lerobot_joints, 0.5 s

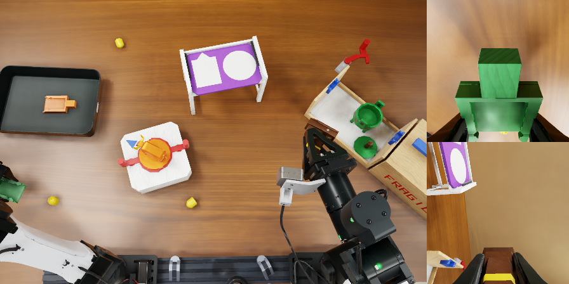R joints 23 19 18 -6 7 -84, 243 -167 249, 95 28 -13, 15 -6 99, 24. L joints 57 116 82 -70 3 -16, 186 504 60, -7 -23 -97, 95 -32 0, 46. Camera 29 22 903, 30 0 -95, -1 -100 0
{"right_j1.pos": 22.8, "right_j2.pos": 19.0, "right_j3.pos": 17.6, "right_j4.pos": -5.6, "right_j5.pos": 7.1, "right_j6.pos": -84.3, "right_grip.pos": 25, "left_j1.pos": 57.0, "left_j2.pos": 115.5, "left_j3.pos": 82.2, "left_j4.pos": -69.9, "left_j5.pos": 3.3, "left_j6.pos": -15.6, "left_grip.pos": 48}

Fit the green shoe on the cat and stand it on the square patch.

{"right_j1.pos": 22.8, "right_j2.pos": 19.0, "right_j3.pos": 17.6, "right_j4.pos": -5.6, "right_j5.pos": 7.1, "right_j6.pos": -84.3, "right_grip.pos": 7, "left_j1.pos": 58.7, "left_j2.pos": 113.8, "left_j3.pos": 80.4, "left_j4.pos": -67.9, "left_j5.pos": 10.9, "left_j6.pos": -41.4, "left_grip.pos": 36}
